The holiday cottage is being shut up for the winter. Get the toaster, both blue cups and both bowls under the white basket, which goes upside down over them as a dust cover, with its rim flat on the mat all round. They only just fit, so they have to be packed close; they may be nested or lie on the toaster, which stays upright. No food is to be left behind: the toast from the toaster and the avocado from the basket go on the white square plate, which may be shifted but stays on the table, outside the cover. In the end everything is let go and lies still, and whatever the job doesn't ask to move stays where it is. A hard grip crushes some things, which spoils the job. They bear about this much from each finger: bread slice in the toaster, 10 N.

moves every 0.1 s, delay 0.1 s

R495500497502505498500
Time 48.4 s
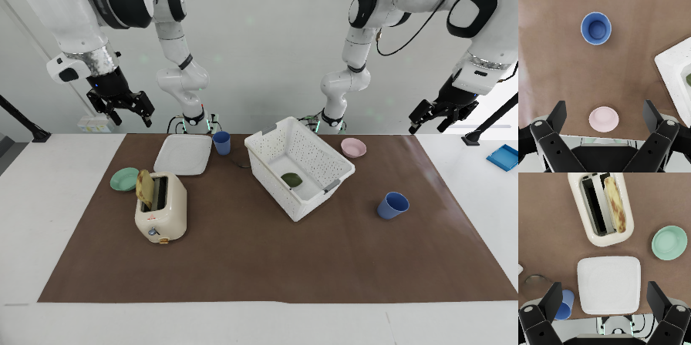C554 R412606368501600498400501510088e408564485 L624610367499600498401499490087e612567484

R491500493503510497500
R480512485507518494500
R473524476509524491500
R464541466511529489500
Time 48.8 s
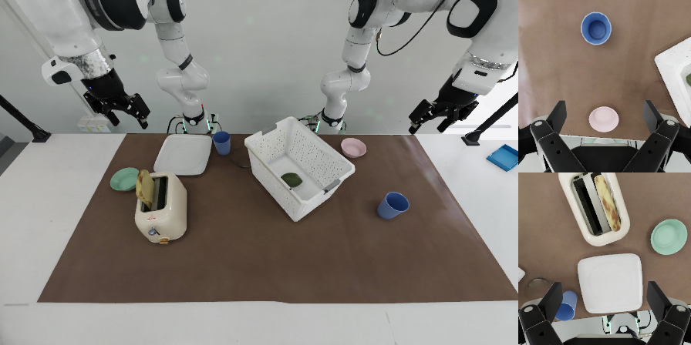C554 R408608368503600501402502520088e407565482 L624610367499600498401499490087e612567484

R458553459513533488500
R456561457513534488500
R457563457513534488500
R461564458513534488500
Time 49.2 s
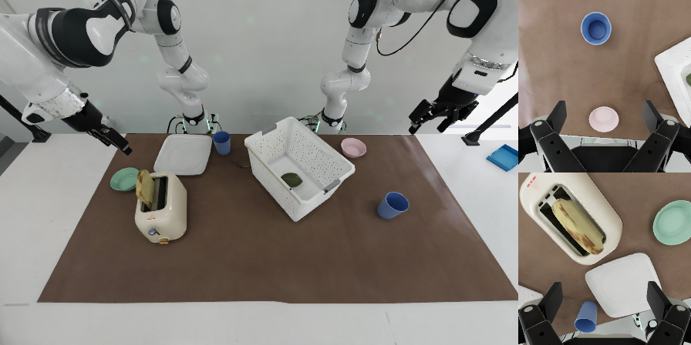C554 R394624359516598510415508551088e404570468 L624610367499600498401499490087e612567484

R464564459512533488500
R470567461511533489500
R474569463511532489500
R482573465510531490500
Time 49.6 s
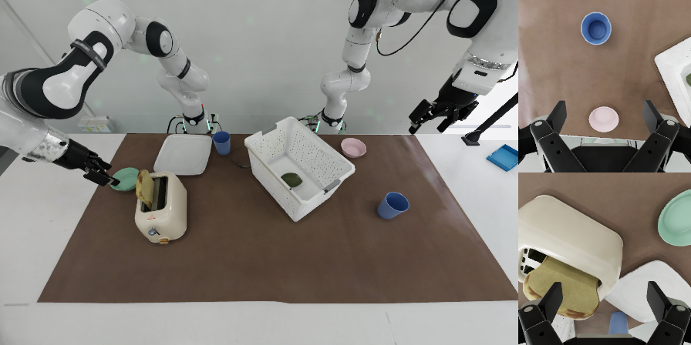C554 R383646349531594515438508578088e398579452 L624610367499600498401499490087e612567484

R488576467510530490500
R496574472509527491500
R502571476507524492500
R506559480505520494500
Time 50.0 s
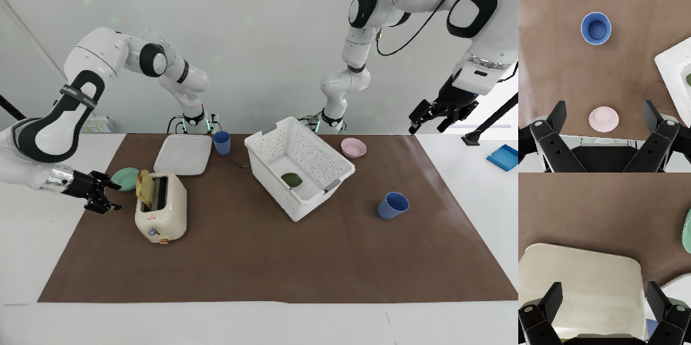C554 R379671342544589514465503593088e393589441 L624610367499600498401499490087e612567484

R509548485504516495500
R508527491502511496500
R507510494501507497500
R505500495499504498500
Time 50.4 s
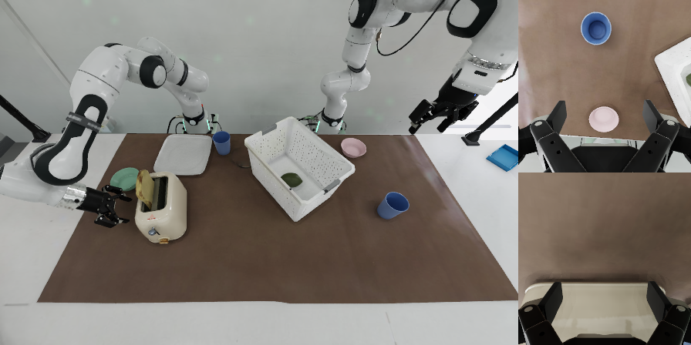C554 R380687339549586512478498598088e392595436 L624610367499600498401499490087e612567484

R505496495499503498500
R504495495498503498500
R504495495498503498500
R503496496
